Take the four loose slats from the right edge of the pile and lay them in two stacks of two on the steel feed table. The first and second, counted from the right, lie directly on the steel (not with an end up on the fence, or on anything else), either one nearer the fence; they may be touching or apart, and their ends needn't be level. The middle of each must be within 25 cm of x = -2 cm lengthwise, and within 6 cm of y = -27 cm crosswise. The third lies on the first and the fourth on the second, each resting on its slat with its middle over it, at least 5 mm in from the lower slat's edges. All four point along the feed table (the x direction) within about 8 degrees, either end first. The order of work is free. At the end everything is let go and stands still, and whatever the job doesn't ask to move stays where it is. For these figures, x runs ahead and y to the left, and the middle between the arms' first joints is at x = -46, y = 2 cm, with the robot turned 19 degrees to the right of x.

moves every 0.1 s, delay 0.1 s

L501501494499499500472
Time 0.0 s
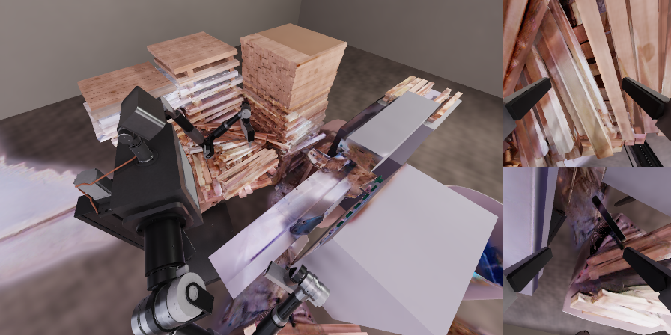C552 R530719268494600498586504448082e499709221 L499729482503600501532500405082e432713466

L501503489499498500472
L502505475498496498493
L504507465497494498500
L505509454496492497500
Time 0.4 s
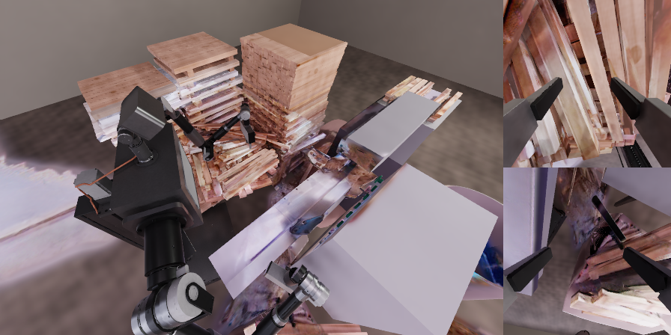C552 R530719268494600498586504448082e499709221 L500730472506600497539495408055e431715458

L506509446495491496500
L505510443495491496500
L506510444495491496500
L506513447496492497500
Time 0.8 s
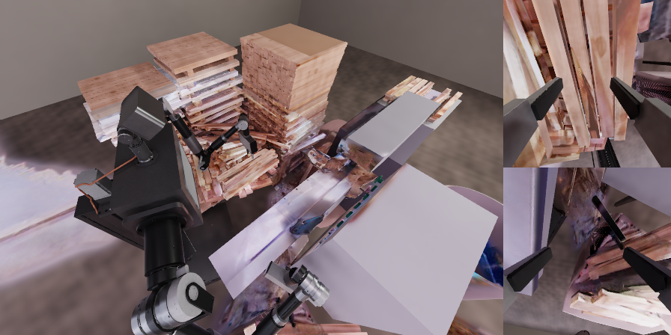C552 R530719268494600498586504448082e499709221 L503733448514599490553484417055e429719441

L506515450496492497500
L506519458497494497500e480508490
L506523466498496498500e479508504
L503520480500498499500
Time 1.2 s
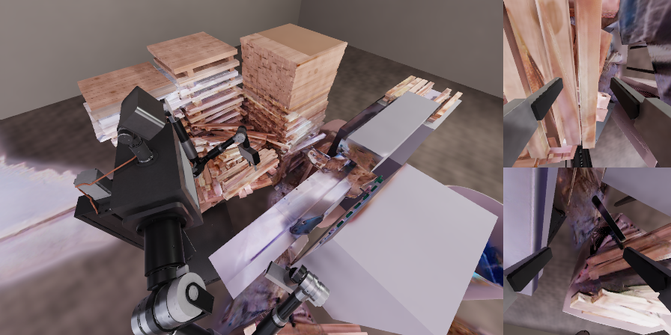C552 R530719268494600498586504448082e499709221 L507739431520597486560477424054e423721431

L501515487
L500509494e494503510
L499504499e497502513
L499502502
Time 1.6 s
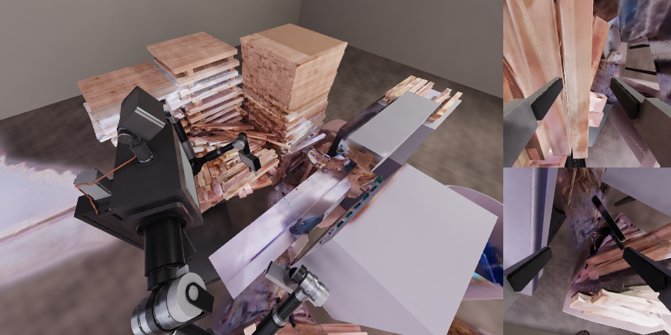C552 R530719268494600498586504448082e499709221 L507744425520597486562476425054e419722432

L499502501
L499502501
L498502501
hold
hold
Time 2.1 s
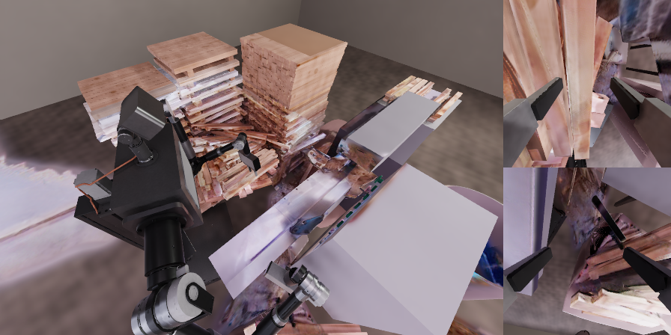C552 R530719268494600498586504448082e499709221 L507744426520597487561477425054e419723434

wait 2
L502508499
L504515497
L502515497e493502515
L502514498e494502519
L501508501
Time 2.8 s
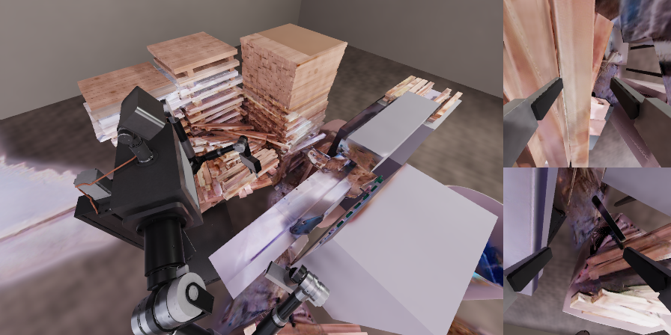C552 R530719268494600498586504448082e499709221 L509749425521597487561476425054e418723436

L499502501
L498501502
L497501504
L497501504
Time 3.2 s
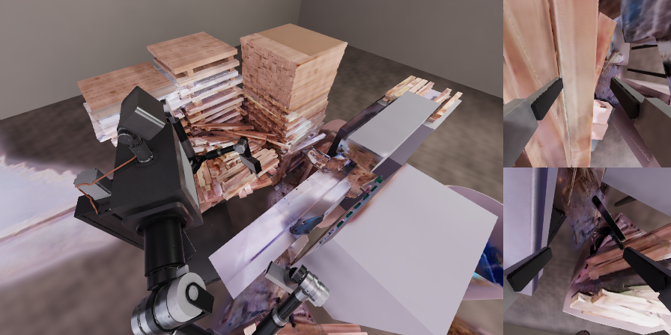C552 R530719268494600498586504448082e499709221 L509751426521597487561477424054e417723439

L496501504e495501514
L498501503e496501513
L499501503
hold
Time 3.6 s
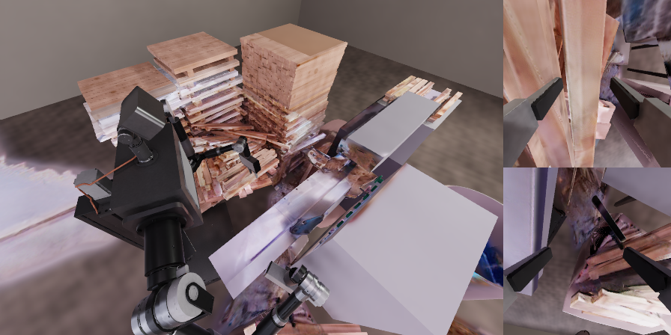C552 R530719268494600498586504448082e499709221 L508751427521597487561476425054e416724442

hold
L501504499
L502507498
L503507497
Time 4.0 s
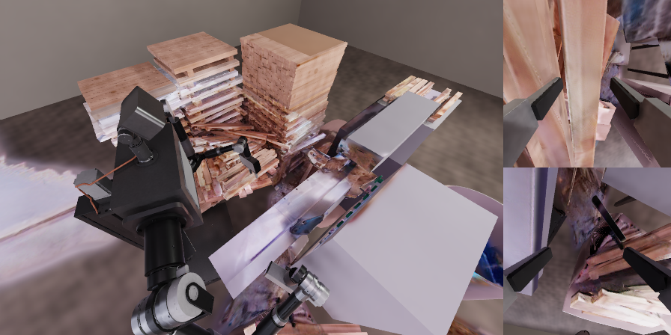C552 R530719268494600498586504448082e499709221 L508752427521597487561477425054e416724442

L503507497
L500505500500500499472e497500509
L497502503500500499472e495500512
L498501503500501500486
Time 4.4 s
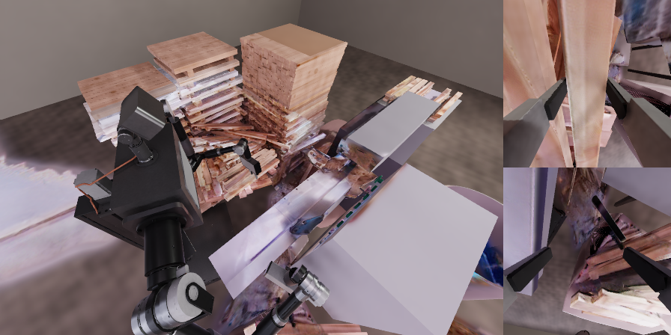C552 R530719268494600498586504448082e499709221 L509754426522597487561476425040e415724444

L500501500500501500486
L500500500500500500486
hold
L500493501
L499486501
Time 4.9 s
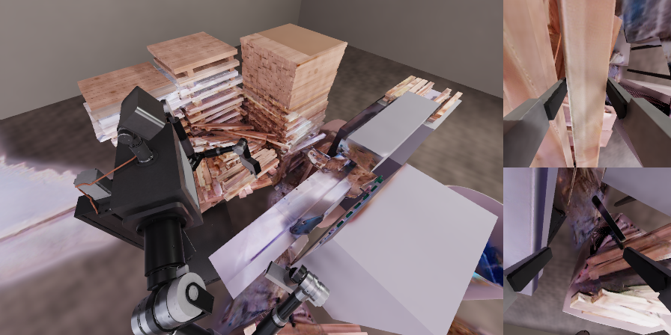C552 R530719268494600498586504448082e499709221 L508754427521597487561477424040e416723444

L502473498
L504462497
L514459485
L523460474
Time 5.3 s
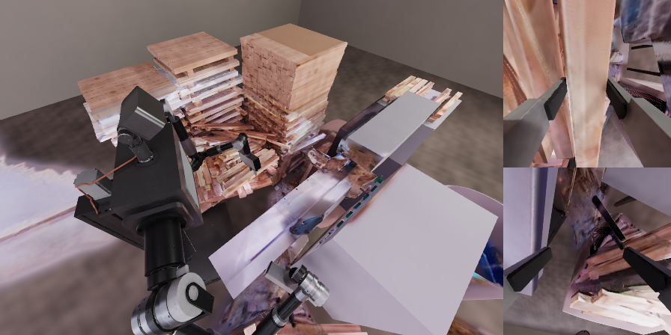C552 R530719268494600498586504448082e499709221 L509741425520597487562478424040e425720443

L530461466499501500490e549479491
L534461461e552474493
L536463460
L537466457500501500490
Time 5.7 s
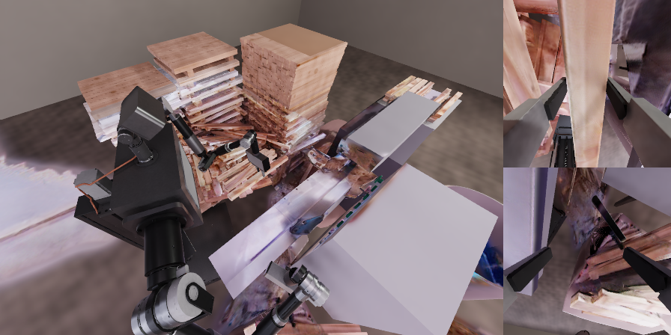C552 R530719268494600498586504448082e499709221 L522725408519597486561477424040e444710437

L538470455e546465488
L539474454e543462493
L540482455500500501490
L540488452
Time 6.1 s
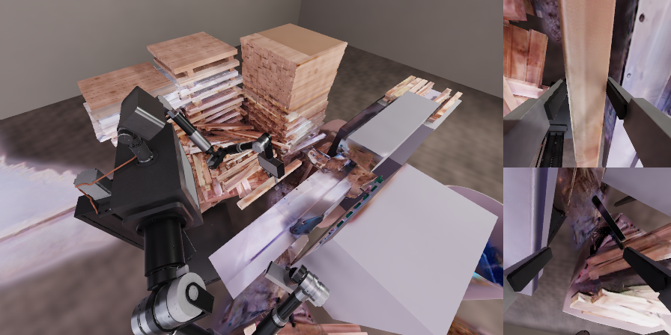C552 R530719268494600498586504448082e499709221 L539715388518597486561478424040e462695431

L540492451e537454497
L540496453500501500490e541443512
L535502464
L529506471
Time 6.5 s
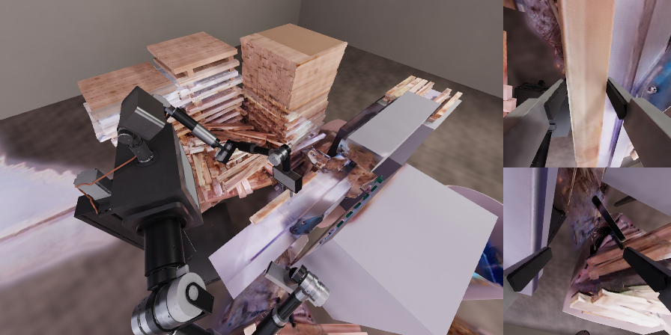C552 R530719268494600498586504448082e499709221 L556715367517597484560477424040e476676429

L518507480e520458502
L512505491e513470501
L506503496
hold
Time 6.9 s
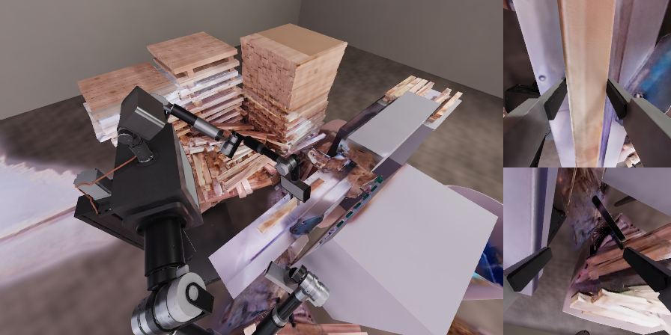C552 R530719268494600498586504448082e499709221 L561718360517597485560478423040e483663429

hold
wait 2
L500504500501500501490
L500510499502500502490
L501513500503499502490
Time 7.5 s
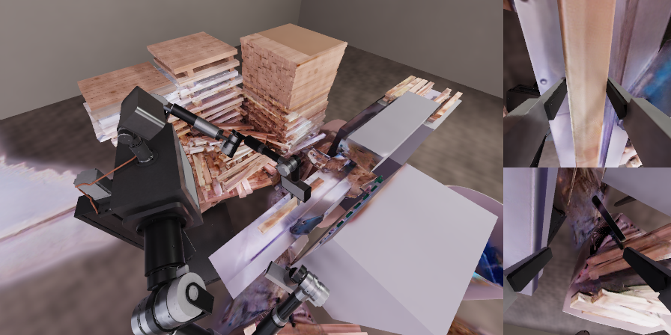C552 R530719268494600498586504448082e499709221 L561720360515598486561480423040e483660429

L502514500504499501490
L501511501
L501507502
L500504500500500500516
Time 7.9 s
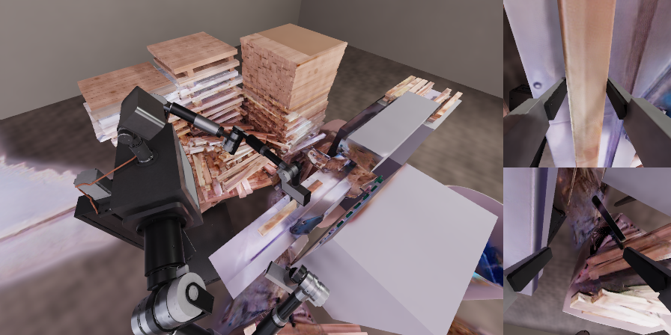C552 R530719268494600498586504448082e499709221 L561725360514598489561483423040e485655428

L500501500500501500516
hold
hold
hold
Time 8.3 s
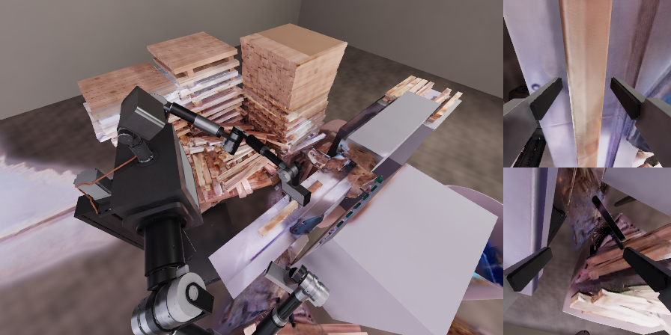C552 R530719268494600498586504448082e499709221 L561725360514598489561483422056e485655429

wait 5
L498493501
L497486501
L495478505
L492472510e497511507
L486481521e492528516
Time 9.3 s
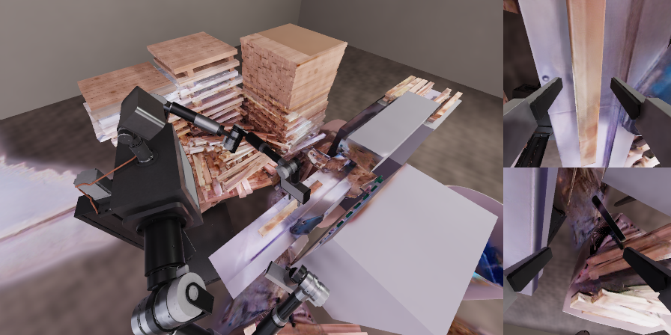C552 R530719268494600498586504448082e499709221 L560714362516598490560483422056e485657434

L479492526498499500500
L473499540
L468502550498499499500e478542546
L466506554e470547543
